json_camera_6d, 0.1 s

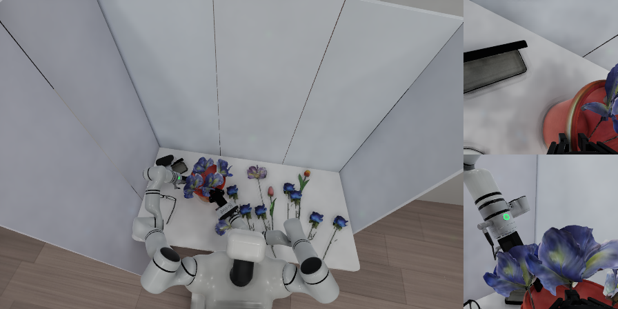R -108 173 1255, -58 -62 53, 81 -52 27, 1. L -224 144 1324, 32 19 93, 92 -29 -26, 21. Camera 1361, 1 -53 -85
{"right": {"position": [-0.108, 0.173, 1.255], "rotation": [-0.103, -0.584, -0.805, 0.809, -0.520, 0.274], "gripper": 0.001}, "left": {"position": [-0.224, 0.144, 1.324], "rotation": [-0.218, -0.939, 0.267, 0.923, -0.287, -0.256], "gripper": 0.021}}

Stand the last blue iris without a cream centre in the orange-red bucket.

{"right": {"position": [-0.108, 0.187, 1.268], "rotation": [-0.153, -0.595, -0.789, 0.800, -0.543, 0.254], "gripper": 0.000}, "left": {"position": [-0.225, 0.144, 1.324], "rotation": [-0.218, -0.939, 0.267, 0.924, -0.287, -0.255], "gripper": 0.000}}
